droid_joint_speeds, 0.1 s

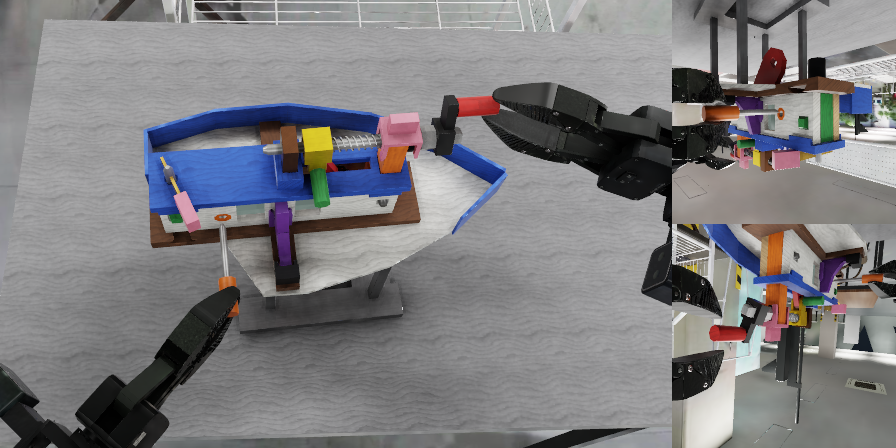R joints -43 -57 40 -63 58 -68 -36, 507 -217 321, 35 93 5, -12 -1 99, 34. L joints -8 58 -72 -128 125 -28 -24, 364 39 203, 76 -65 1, -1 1 100, 15. Camera 153 3 867, 40 -10 -91, -6 -99 8

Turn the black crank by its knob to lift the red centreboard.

[0.08, -0.01, -0.02, -0.12, -0.10, 0.09, 0.10, 0.66, 0.00, 0.00, 0.00, 0.00, 0.00, 0.00, 0.00, 1.00]
